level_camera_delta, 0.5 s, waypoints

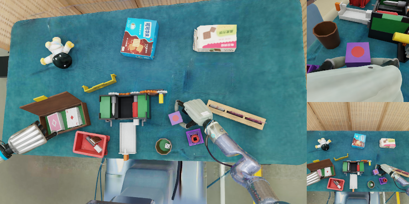R -54 845 26, -77 57 -28, -33 1 94, 45, tips -7 94 121, -20 139 141, -25 92 89, -46 87 89, -60 89 72. L -579 737 -45, 2 100 -10, 94 1 33, 39, tips 26 93 115, 48 135 134, 43 85 81, 56 87 66, 71 88 55. Camera 906, -19 98 10, 98 19 0

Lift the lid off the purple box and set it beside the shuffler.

R500512500498499499485t500500500m500500500 L500500500500500500506t500500500i500500500
